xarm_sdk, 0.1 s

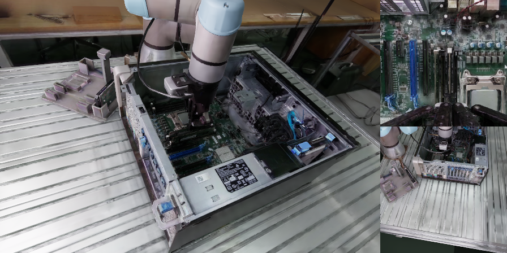R 396 -40 64, 1 -1 -100, -100 -1 -1, 1. Camera 717 -271 494, -55 39 -74, 42 90 16
arm.set_servo_cartesian([395.9, -39.9, 64.0, -179.6, -0.3, -89.1])
arm.set_gripper_position(6)

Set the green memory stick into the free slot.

arm.set_gripper_position(148)
